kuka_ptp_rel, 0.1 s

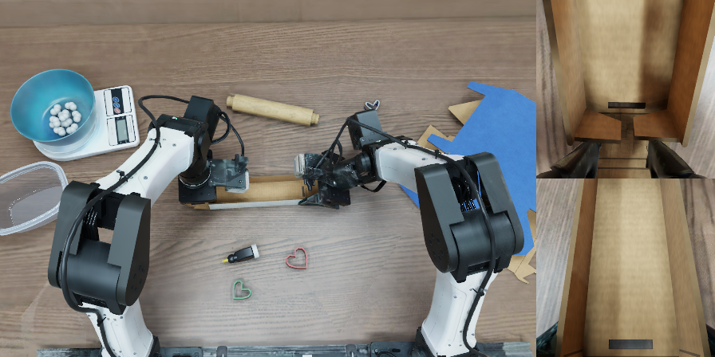R joints 15 119 63 -22 -47 -73, 336 -47 15, -5 74 -67, 100 4 -2, 55. L joints -15 113 73 -52 0 71, 332 159 32, -2 1 -100, -100 -7 2, 26. Camera 26 22 900, 36 0 -93, -2 -100 -1

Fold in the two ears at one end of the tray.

R: PTP_REL {A1 -0.09, A2 0.22, A3 0.32, A4 -0.68, A5 0.56, A6 -0.10}
R: GRIP(52.0)
L: PTP_REL {A1 0.16, A2 -0.49, A3 0.23, A4 -0.51, A5 -0.01, A6 0.16}
L: GRIP(25.3)
